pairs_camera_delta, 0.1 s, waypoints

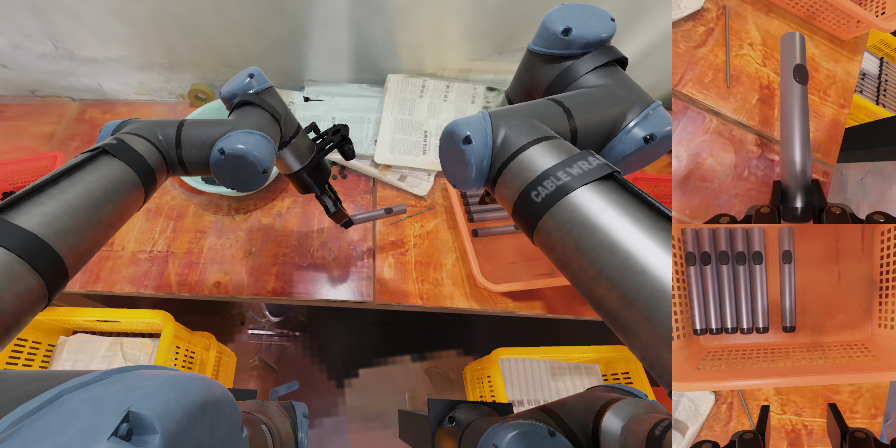R 278 -63 644, 4 49 87, 7 87 -49, 42. L 19 -10 685, 49 61 62, 27 57 -78, 22. Camera 750, -2 -46 -89

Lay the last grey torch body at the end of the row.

R: position x=-101 y=-9 z=-39 rotation rx=-1.6 ry=-0.3 rz=+1.5 grip=-1 | L: position x=+78 y=-25 z=-18 rotation rx=-13.1 ry=+10.9 rz=+7.8 grip=-22
